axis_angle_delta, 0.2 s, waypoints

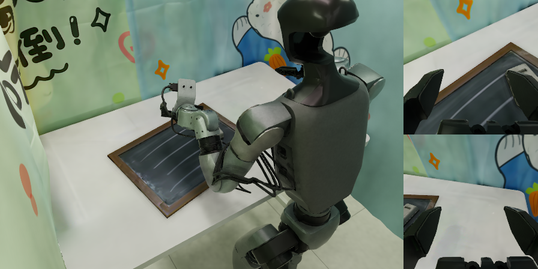R 305 -198 185, 90 31 -32, 31 -95 -5, 82. L 344 171 127, 86 -23 -46, -36 -91 -22, 82. Camera -376 493 738, 64 -36 -68, -49 -87 0

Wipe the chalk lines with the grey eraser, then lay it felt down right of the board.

left position: 1.6 -4.1 1.6; rotation: -0.05 -0.76 -0.64 7.8
